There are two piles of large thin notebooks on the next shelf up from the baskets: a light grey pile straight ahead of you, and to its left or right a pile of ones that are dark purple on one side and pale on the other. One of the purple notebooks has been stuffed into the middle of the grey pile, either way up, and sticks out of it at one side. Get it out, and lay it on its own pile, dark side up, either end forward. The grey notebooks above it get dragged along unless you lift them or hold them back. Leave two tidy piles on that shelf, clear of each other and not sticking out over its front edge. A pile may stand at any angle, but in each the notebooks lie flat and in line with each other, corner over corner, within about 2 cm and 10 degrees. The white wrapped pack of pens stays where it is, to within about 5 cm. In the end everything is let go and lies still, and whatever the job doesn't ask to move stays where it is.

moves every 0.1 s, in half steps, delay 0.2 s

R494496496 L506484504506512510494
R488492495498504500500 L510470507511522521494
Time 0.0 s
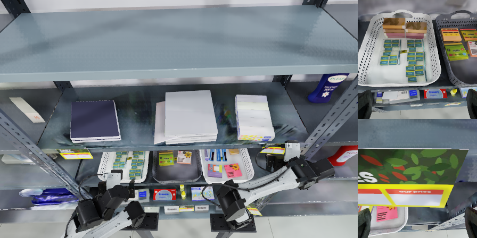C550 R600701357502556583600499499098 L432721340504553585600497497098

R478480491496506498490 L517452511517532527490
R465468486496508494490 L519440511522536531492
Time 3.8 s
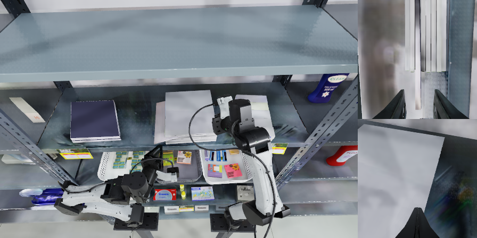C550 R531663381471553580594499535000 L479675352532501595499600500031

R502482500506504504500 L498494500
R502482500506504504500
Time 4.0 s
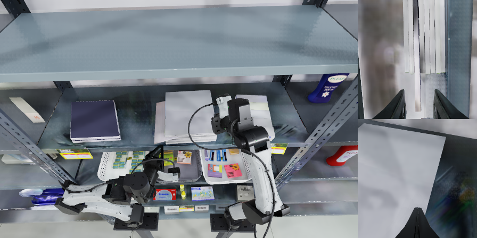C550 R531663381471553580594499535000 L479674352531500595499600500031

R502482500506504504500
R502482498506504502500
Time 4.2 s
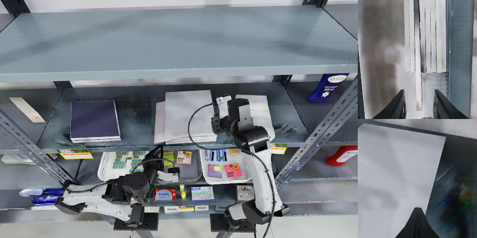C550 R531663381471553580594500534000 L479674352531500595499600500031

R502488498
R502494500
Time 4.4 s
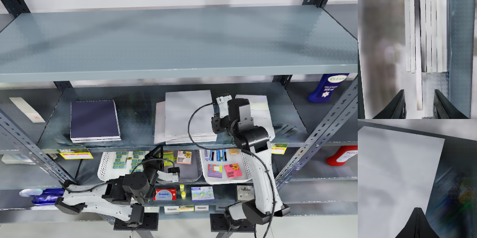C550 R531662381471551581594500534000 L479674352531500595499600500031

hold
hold
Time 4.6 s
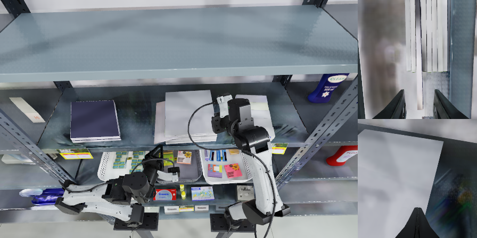C550 R531661381472551582594500533000 L479674352530500595499600500031

hold
hold
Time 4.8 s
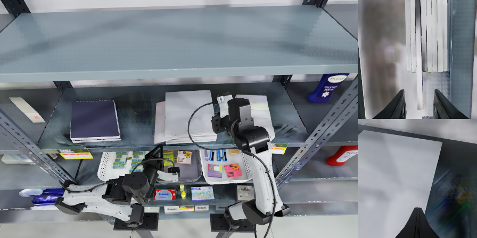C550 R532661381472551582595499532000 L479674352530500595499600500031

hold
R496510498496496500500 L501502516500488500500
R492520498494496498500 L502506534500476500500
R488532499490494496500 L499508552500466502500
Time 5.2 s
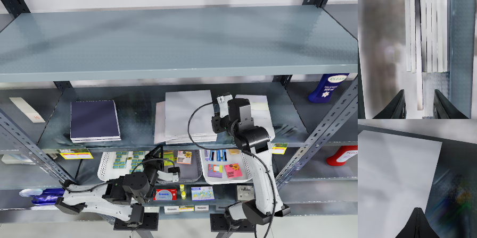C550 R531661381472551582595499532000 L479674352530500595500600500031

R484542499488494495500 L497510558500464504500
R488540499490494496500 L493510556498468504500
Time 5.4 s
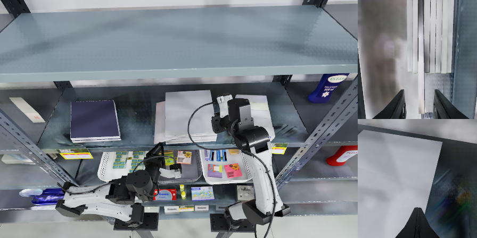C550 R531662381472552581594499533000 L478674356519500598501600500031

R494536498492496498500 L493508554498474504500
R498528496 L494502534500486500495
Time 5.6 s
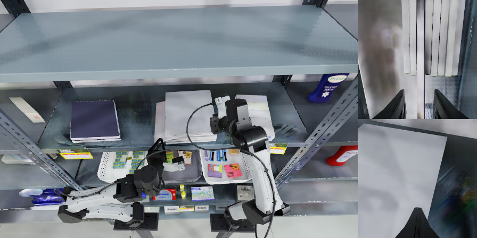C550 R530665382471554579594499535000 L478675361507500600499600500031

R500524494 L497492516502496494495
R500522494 L496488504502502494486
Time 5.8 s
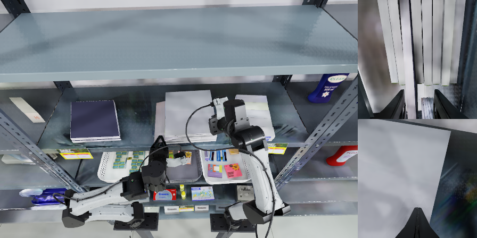C550 R529667382471555578594499535000 L477676365500501600496600499028

R500522494 L496488504500502498488
R500524496 L496488504500502498480
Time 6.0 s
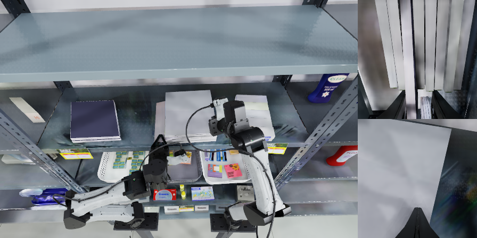C550 R529668382471555579594499535000 L477676365500500600498600500020

R500524496 L496488504500502498485
R500526496 L496498504500502502493
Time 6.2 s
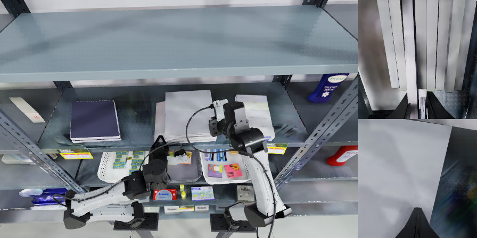C550 R529669382471554579594499535000 L477675365500500600500600500007

R500528496 L496498502500500502493
R500528496494498498500 L498480504499500516493
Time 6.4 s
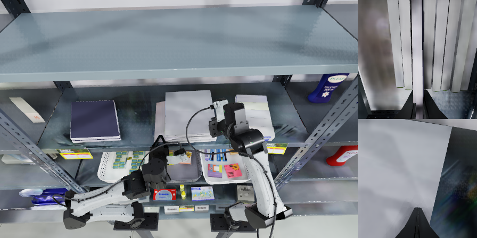C550 R530669382471553579594499535000 L477675365500500600500600500007

R500528496492498496500 L500462504497500530493
R500526498490498496500 L498442504496502538493
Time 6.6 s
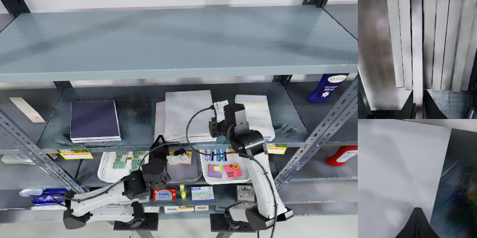C550 R530669382471552580594499535000 L477674365500500600500600500007

R498524498492498496500 L494434504496502542493
R498522498492498498500 L474446503496502532493
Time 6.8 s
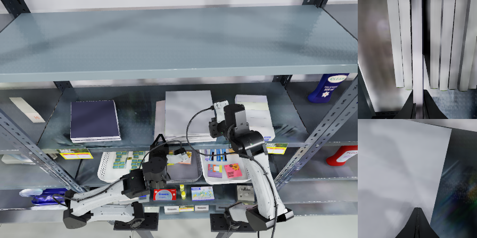C550 R530670381471553580594499535000 L478670365500502600491600498007

R498520500494498498500 L454460502497502522493
R498518500494498498500 L436470499499498514493
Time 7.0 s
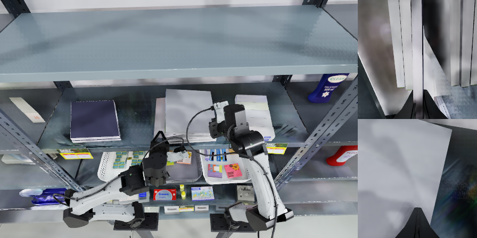C550 R530670381471553579594499535000 L478666366501503600482598497007

R498518500494498498500 L424476500499494514493
R498516500494498498500 L410478498501486512493
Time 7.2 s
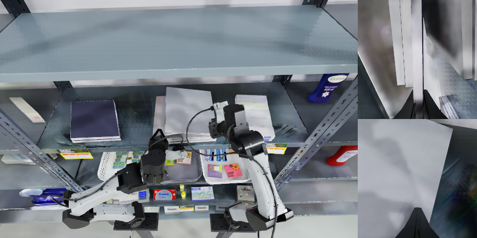C550 R530670381471553579594500535000 L476665366504505600480598496008

R498516500494498498500 L404480497502480510493
R498514500494498498500 L400480497502478510493
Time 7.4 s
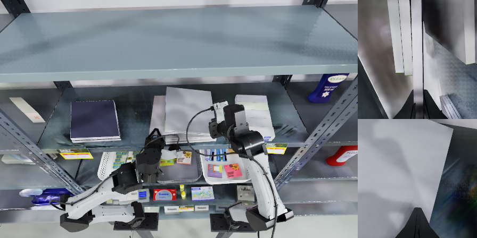C550 R529670381471553579594500535000 L471665366504506600478597495008

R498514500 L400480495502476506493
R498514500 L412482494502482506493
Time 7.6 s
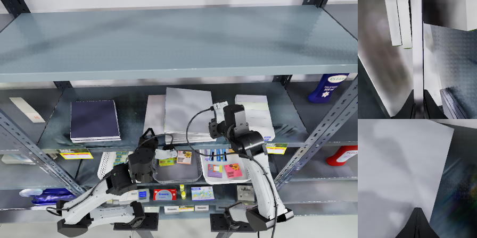C550 R529670381470554579594500535000 L463664366498505600478597494008

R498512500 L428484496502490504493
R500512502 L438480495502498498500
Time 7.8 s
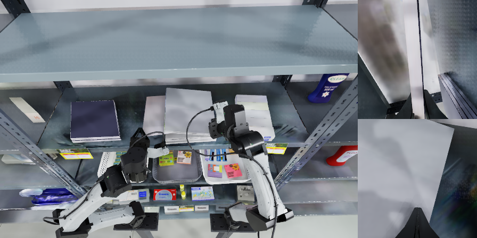C550 R529670381470553579593500536000 L455664366488506599475596492000

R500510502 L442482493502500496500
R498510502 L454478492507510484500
